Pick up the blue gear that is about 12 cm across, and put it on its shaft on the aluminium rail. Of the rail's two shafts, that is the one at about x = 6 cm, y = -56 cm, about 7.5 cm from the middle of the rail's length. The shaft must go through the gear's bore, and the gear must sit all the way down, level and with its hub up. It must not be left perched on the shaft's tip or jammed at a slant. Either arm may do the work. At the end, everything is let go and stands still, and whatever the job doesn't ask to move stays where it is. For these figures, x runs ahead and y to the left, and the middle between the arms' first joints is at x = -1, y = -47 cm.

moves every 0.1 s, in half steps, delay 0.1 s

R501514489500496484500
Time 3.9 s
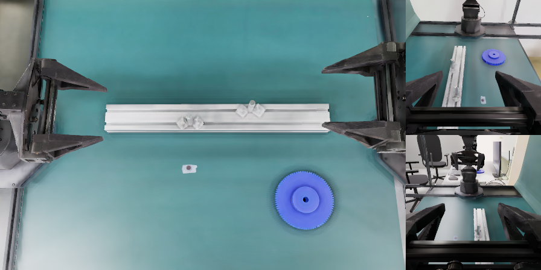C577 R538619292400501499499498600074 L457628286597523498498498400073

R505526478500492467500
R507534461498488461500
R509538444499482463500
R511544437502478467500
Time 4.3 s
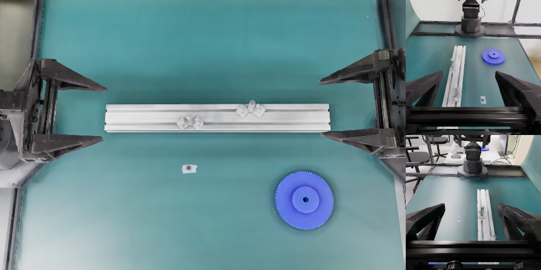C577 R539627289402522496495499600074 L457628286597523498498498400073

R509548436503478472500
R507542445502480477500
R507546447503482479500
R507550445503482479500
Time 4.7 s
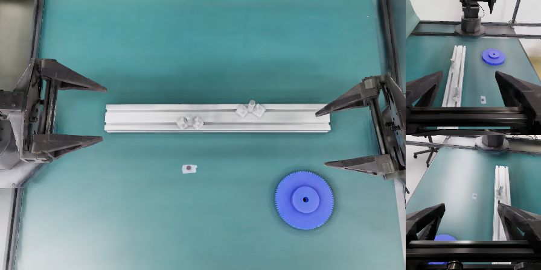C577 R540637280409540485484500599074 L457628286597523498498498400073

R509554444503480479500
R509558446505480478500
R510566450506482474500
R512566451506482476500
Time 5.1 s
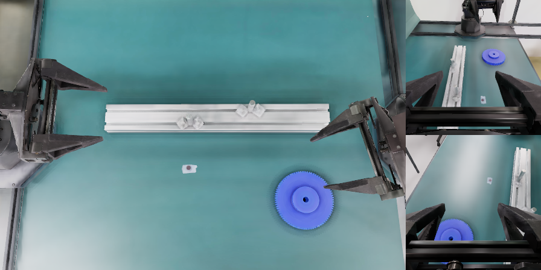C577 R541647271418552477474501596074 L457628286597523498498498400073

R513568453508482475500
R512570456508484473500
R510570458508486475500
R509568463510488473500
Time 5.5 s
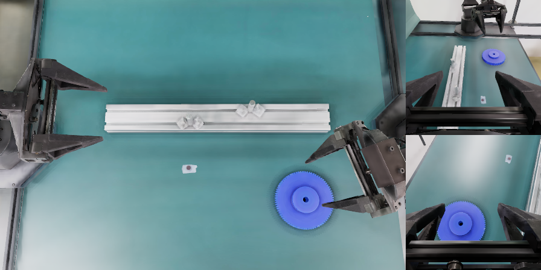C577 R542660264430567473465501594074 L457628286597523498498498400073

R506562466510488475500
R503552470509492477500
R498524478503494489500
R498516482502496491500
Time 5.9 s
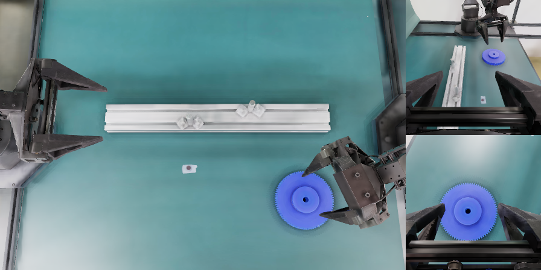C577 R544673260444579475461502592074 L457628286597523498498498400073

R498516484502496491500
R496516484502496493500
R496514484502496493500
R497508486
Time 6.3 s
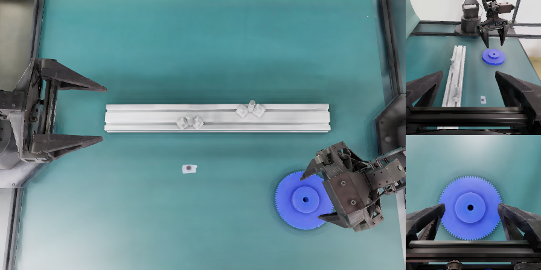C577 R545678259451584477460502592074 L457628286597523498498498400073

R495504487500498498500
R495504489500498498500
R495504487500496498500
R495502489500496500500
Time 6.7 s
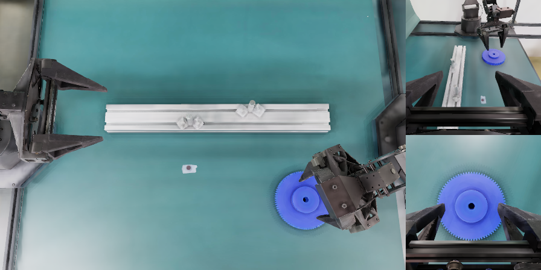C577 R545681259454586478460503592074 L457628286597523498498498400073

R493498489
R491490490
R493488487
R493486489
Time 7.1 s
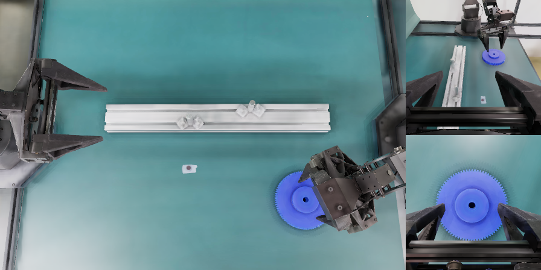C577 R545683259456587478460503592074 L457628286597523498498498400073

R493486489
R495486489
R495486489
R493486489
R493486489
R493486489
R495486489
R493486489
R493486489
R495486489
R493486489
R495486489
R493486489
R496488491
R495486489
R493486489
R493484489
R493486489
R495488489
R493486489
R493486489
R495486489
R495500489498500500500
R494512491500500498500
R493508489
R493506489
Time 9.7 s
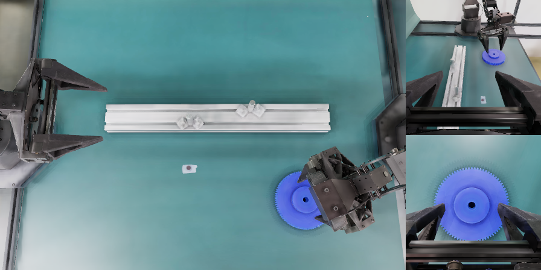C577 R545686259458588479460503592074 L457628286597523498498498400073

R493506489499498502500
R496508491
R496504491500498500500
R498506490
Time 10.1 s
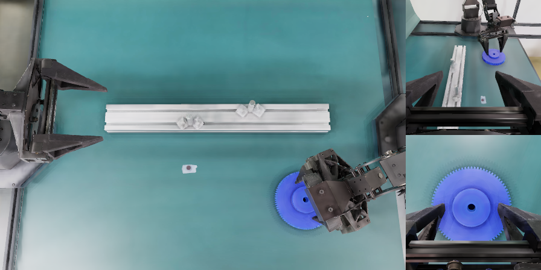C577 R544689259459589480461503592074 L457628286597523498498498400073

R496506491
R493504489499498502500
R496502491
R500500494
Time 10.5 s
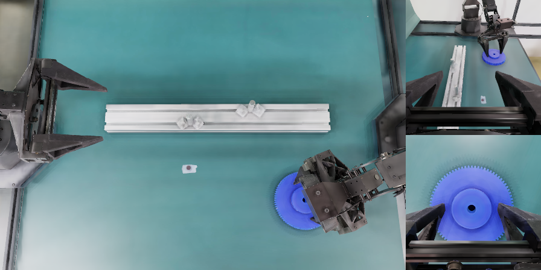C577 R544690258459589480461503592074 L457628286597523498498498400073

R502500493
R503500495
R502500493
R505502495
R503500495
R505500495
R505500495
R503494495
R503488495
R505490495500498498460
R505490495500498500460
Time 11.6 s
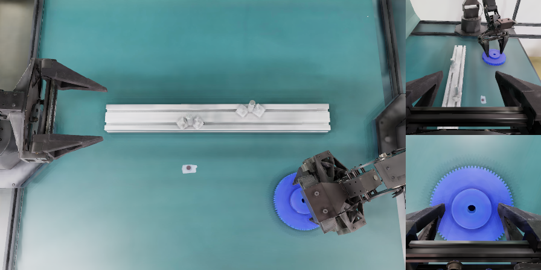C577 R544690258459589480461503592067 L457628286597523498498498400073

R501490496500498502460
R499490496500496502460
R499492494499496502460
R499490494499498502460
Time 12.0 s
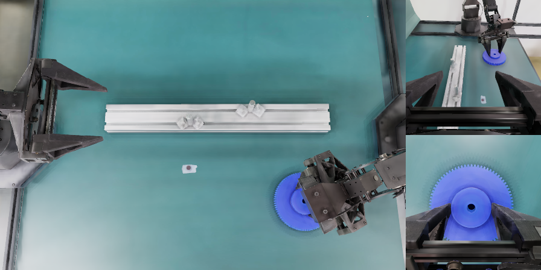C577 R544690258460590480461503592055 L457628286597523498498498400073

R499474496
R499458496
R492430502498502507490
R483408504495506514490
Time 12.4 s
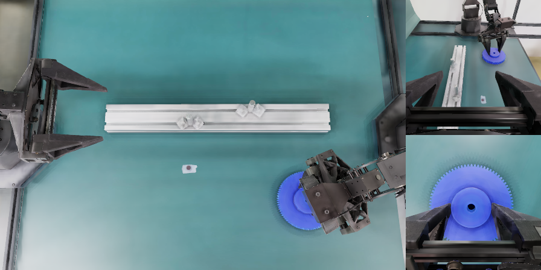C577 R546688259462591481460503592055 L457628286597523498498498400073

R469392524495514514490
R459388543495520512490
R455402557495524512490
R456420561497524511490
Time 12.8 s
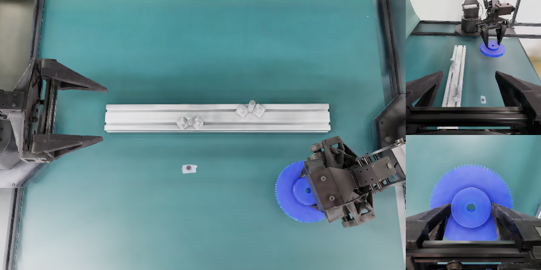C577 R542674264458589483468503595055 L457628286597523498498498400073

R459432558497524511490
R456442561499524511490
R453446566499524511490
R453454566499524511490
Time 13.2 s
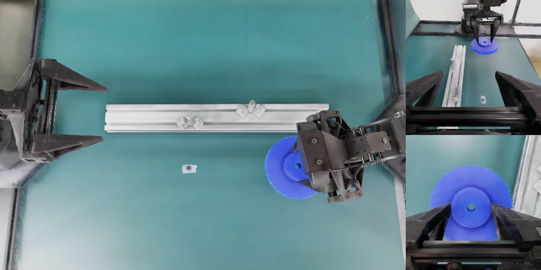C577 R537667276454588490483503599055 L457628286597523498498498400073

R451462568498524509490
R449468569499524511490
R452472570501522510490
R452472570501522510490
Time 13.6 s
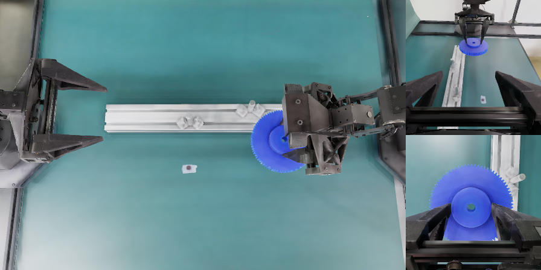C577 R531665288452588497499503600055 L457628286597523498498498400073

R453474566501518510490
R454474561501518510490
R465474540501510510490
R470476530501508510490
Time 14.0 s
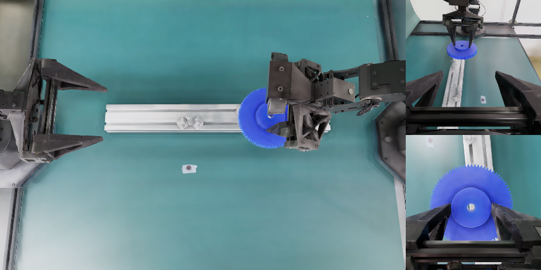C577 R525665299451587503510503599055 L457628286597523498498498400073

R472476528501508510490
R472476528501506512490
R473476525501506512490
R474476521501506510490
